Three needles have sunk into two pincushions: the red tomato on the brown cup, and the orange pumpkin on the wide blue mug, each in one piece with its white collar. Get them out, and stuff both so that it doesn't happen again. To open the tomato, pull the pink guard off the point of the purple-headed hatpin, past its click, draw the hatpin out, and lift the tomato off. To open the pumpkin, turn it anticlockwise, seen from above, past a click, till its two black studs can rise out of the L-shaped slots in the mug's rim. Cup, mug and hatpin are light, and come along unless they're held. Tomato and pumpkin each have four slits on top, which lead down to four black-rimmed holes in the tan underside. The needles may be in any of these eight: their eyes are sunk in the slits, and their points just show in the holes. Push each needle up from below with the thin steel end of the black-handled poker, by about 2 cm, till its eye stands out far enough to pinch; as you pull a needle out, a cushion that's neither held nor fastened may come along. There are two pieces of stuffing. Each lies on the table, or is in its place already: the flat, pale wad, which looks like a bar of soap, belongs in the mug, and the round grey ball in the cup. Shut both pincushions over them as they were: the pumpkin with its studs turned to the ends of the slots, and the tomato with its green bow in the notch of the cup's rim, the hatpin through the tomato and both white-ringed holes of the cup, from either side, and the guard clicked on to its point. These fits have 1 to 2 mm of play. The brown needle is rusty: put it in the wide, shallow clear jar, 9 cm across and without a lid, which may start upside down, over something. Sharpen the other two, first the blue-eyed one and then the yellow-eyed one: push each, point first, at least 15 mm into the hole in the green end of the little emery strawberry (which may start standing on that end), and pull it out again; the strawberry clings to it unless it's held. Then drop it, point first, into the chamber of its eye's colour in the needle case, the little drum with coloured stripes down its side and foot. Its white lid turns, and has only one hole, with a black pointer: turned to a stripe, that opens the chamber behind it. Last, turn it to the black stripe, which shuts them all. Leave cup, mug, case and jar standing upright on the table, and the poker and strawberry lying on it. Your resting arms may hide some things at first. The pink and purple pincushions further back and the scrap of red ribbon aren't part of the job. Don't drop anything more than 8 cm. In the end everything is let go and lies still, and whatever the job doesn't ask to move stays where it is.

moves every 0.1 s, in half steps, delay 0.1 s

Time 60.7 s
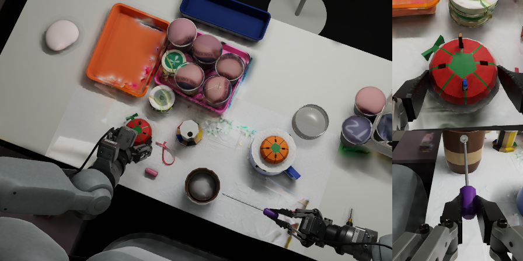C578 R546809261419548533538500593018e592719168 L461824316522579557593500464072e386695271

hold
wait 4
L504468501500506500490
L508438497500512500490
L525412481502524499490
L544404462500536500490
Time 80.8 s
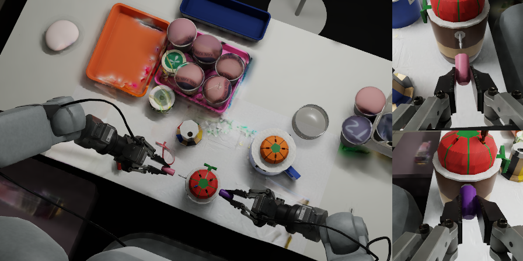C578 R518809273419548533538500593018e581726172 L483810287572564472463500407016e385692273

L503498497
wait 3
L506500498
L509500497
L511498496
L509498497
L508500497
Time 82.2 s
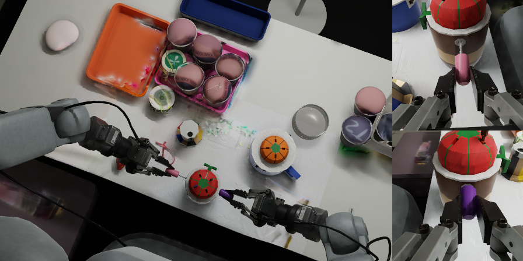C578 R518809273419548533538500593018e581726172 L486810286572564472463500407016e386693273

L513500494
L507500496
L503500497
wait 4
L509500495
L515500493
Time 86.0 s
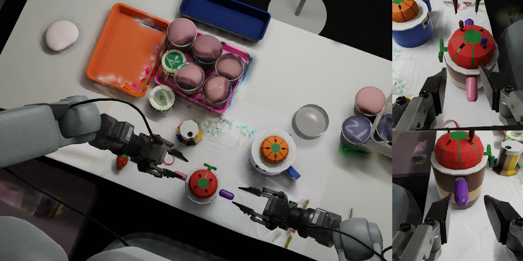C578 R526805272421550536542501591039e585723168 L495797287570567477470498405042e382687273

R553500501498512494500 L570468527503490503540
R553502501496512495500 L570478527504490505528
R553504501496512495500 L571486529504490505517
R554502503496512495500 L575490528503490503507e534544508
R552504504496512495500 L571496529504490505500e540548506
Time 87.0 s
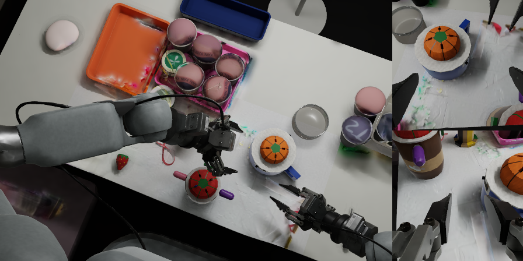C578 R552806275434557548560501580039e589718162 L530794297566575490487498401095e399703278

R556512504496512493500 L539516516501492504500
R547514508496512495500 L528520516503494503500
R541516510496510495500 L523526513502494506500
R539516508496510495500 L522526510502494506500
R533512510499508496500 L518518511501496504500
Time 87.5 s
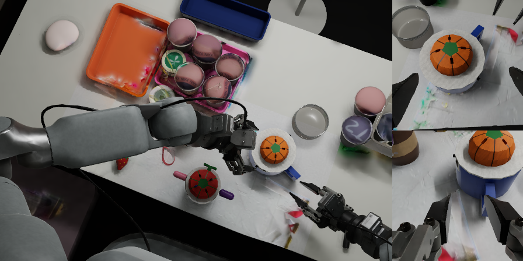C578 R563809277441561553567501574039e591717162 L539799299564577494493499400095e408710279

R527512506497506497500 L511516509501496502500
R523510505499506496500 L508514510
R521508506 L505514509501496504500
R518508503497504499500 L507512508
R518508503 L508512506
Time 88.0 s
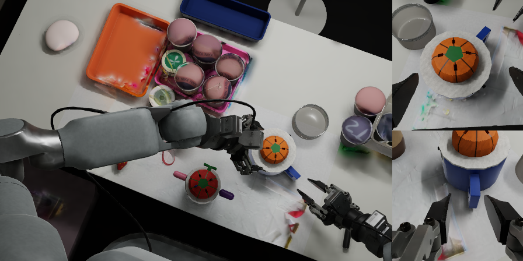C578 R568810279445563555571500570039e590718163 L543802300562578497496499400095e412713279

R518506503499504498500 L505512509e511496513
R514506504 L503508509503498501500e507494515
R509504501 L499504511
R506502500 L498502507
R506502498 L498502507
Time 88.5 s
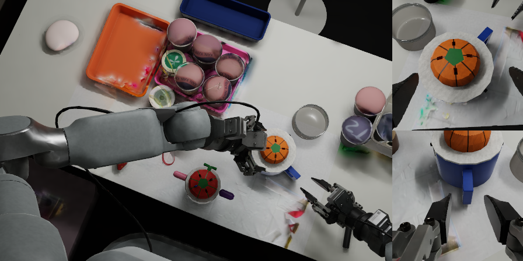C578 R571812280447564556573500569039e590718164 L545804300562578497496499400095e415713281

R504502499 L498502507
R504502499 L498502507
R504502499 L498502507
R504502499 L498502507
R504502499 L497500505
L499500503
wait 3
R492512509 L509516503
R485522518 L518528504
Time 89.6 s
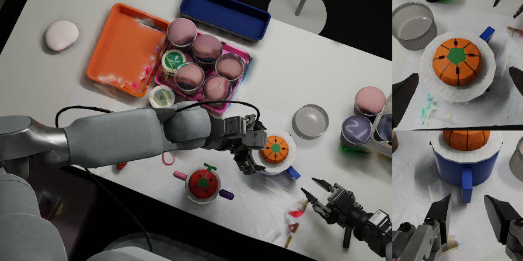C578 R571812280447564556573500568039e590718164 L545804301562578498497500400095e415713281

R478520518 L518526503
R482516515 L511522503
R485514513 L511520503
R485512511 L511518503
R489512510 L509516503
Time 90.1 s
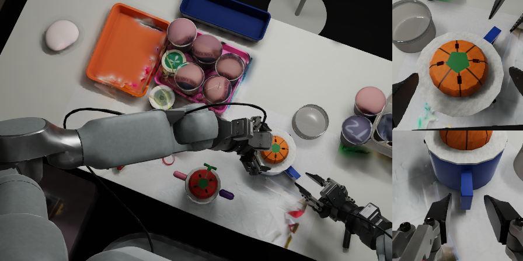C578 R568816284448564556573500568039e588721168 L549810301562578498497500400095e420715281

R490510508 L508514504
R490508508 L507512502
R490508508 L507510502e512498511
R488510508 L507510502e512496511
R491506505 L503508501
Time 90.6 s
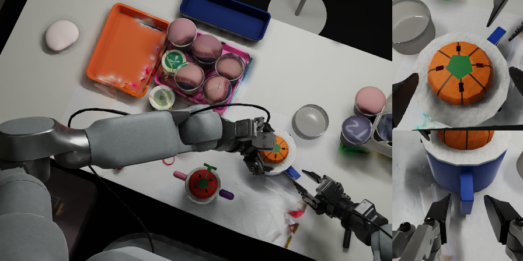C578 R567819286448564556573500568039e587723170 L551813301562578498497500400095e423716281

R494502502498500501462 L502504499500500500460
R496500501500500500462 L502502499500500500460
R496500501500500500474 L500500500500500500460
R496500501500500500487 L499500498498500501460
R496498501500500500487 L500500500498500501460
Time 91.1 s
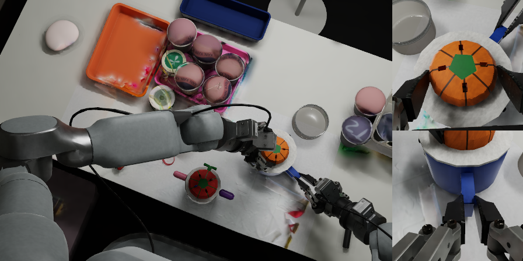C578 R566820286448564556573500568014e587723171 L552814302562579498497500400072e424716282

R496498499500500500487 L500500500500500500460
R496500499
hold
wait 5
L500500500500486500490
L500500500500470500490
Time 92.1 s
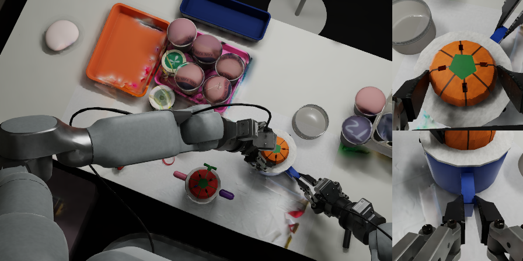C578 R566820286448565556573500568014e587723171 L552814302562579499499500400072e424717281

L501500497498466501490
L501500496498466501490
L501500497500466500490
L501500496499466498490
L501500497497480499490
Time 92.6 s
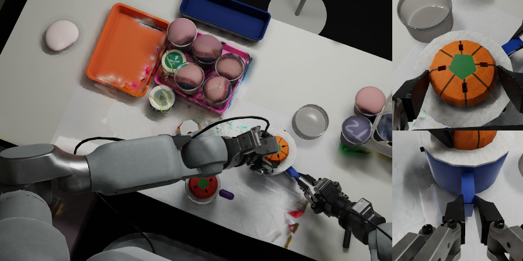C578 R566820286448564556573500568014e586723171 L552814302559579518529501404072e423723270

L501500496497494499490e500500500
Le499496511
hold
hold
hold
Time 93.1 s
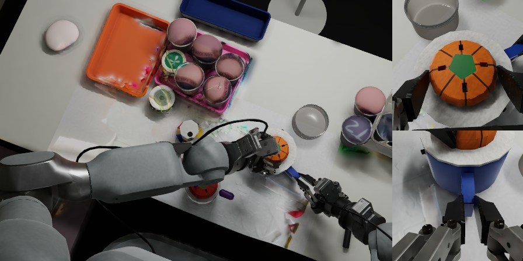C578 R566820286448564556573500568014e586723171 L552814302558579521534500406072e423724267

L502494499
L504488501
L506478500
L509468503
L509462503e496486525
L510460505e496482531
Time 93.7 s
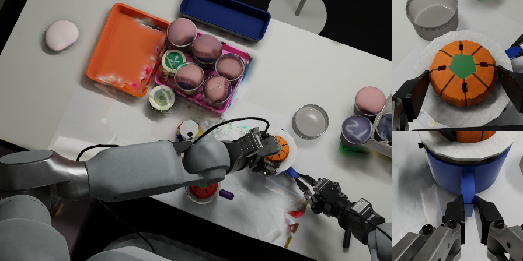C578 R565820286448564556573500568014e586723171 L551811302557579521535499406072e422723268

R503500501500500500522 L507458502496502495490
R501498502500500500522 L498458501489500491490
R503500501500500500519 L487460506482496489490
R502500499500500500506 L486458509481496487490e466470526
L484458508480498485490e463464529
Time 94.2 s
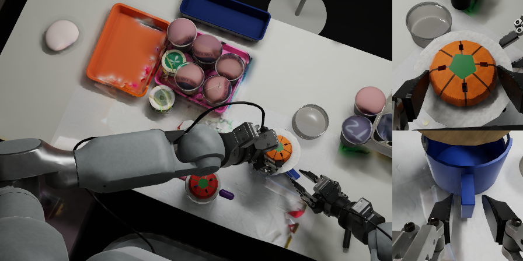C578 R565819286448564556573500568034e587723171 L552802300562578513534489407072e418720272

L481460506479498486490
R513484487500502500500 L480464504479498486490
R523468475500506500500 L482462508479496486490
R538472456502520499500 L478466505477496487490e469470515
R541482444504532499500 L480464504479496486490e470468516
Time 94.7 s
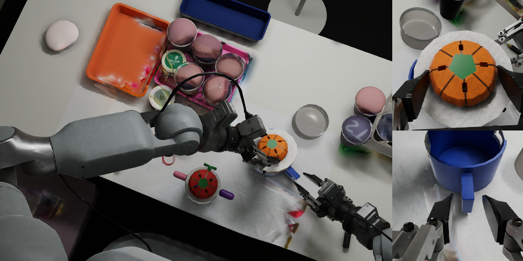C578 R568815284450564559576500565035e587721165 L547792299572569497533462414072e408713276

R522498453500520500500 L484482508489498493490
R523500456500520500507 L485482505489500491490
R539496453504532499507 L483472499481498487490
R525506454500522500505 L483482512487496494490
R520506453501520502500 L484482508487498494490e487480511
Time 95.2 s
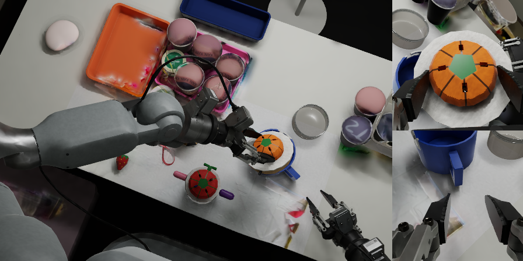C578 R576814272465562570589499545041e581715149 L543785298579560487529446421072e403707278

R539500453504530501500 L483472499481498487490e482476510
R525510454500522500500 L482484510489498493490
R525508454500522500500 L483484506487498494490
R541502453502530499500 L483472499479498488490
R525510456500522500500 L484484508487498494490
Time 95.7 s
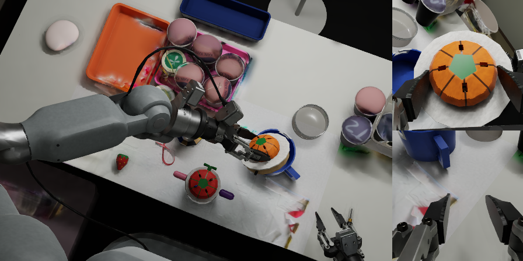C578 R583815262481560577597499525042e573711140 L540779296584550479524432431072e400704279

R526508458503522501500 L479482507484496491490
R540508449503532501500 L477462499473496484490
R528516451498522501500 L475482506482496491490e487482506
R523512461500518500500 L481484506487498492490e491484509
R533508466502522499500 L482474497482500489490
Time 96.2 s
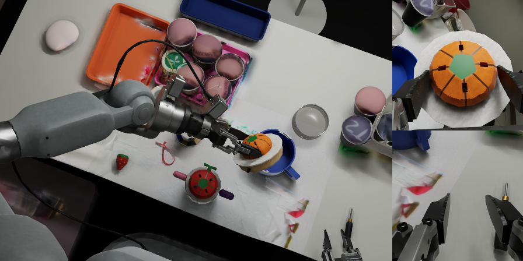C578 R589817251497559581600500504042e563709133 L536772296589537474517419445072e396701278

R526514458500522500500 L480480503482498491490
R520508472500514500500 L485490505490498495490
R518510479500512500500 L487490504492498494490
R522510482502514499500 L489486504490498495490
R517512482500512500500 L489490504490498495490e496488508
